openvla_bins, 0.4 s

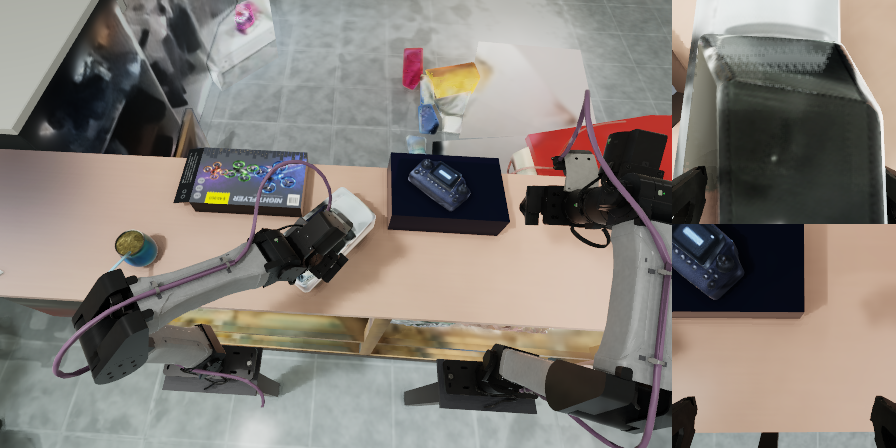R 402 -30 692, 3 -2 100, 100 4 -3, 89. L -32 50 831, 22 -7 97, 74 66 -12, 84. Camera 909, 1 -46 -89

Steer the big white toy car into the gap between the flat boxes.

128 128 128 128 128 128 254 155 109 138 128 104 85 234
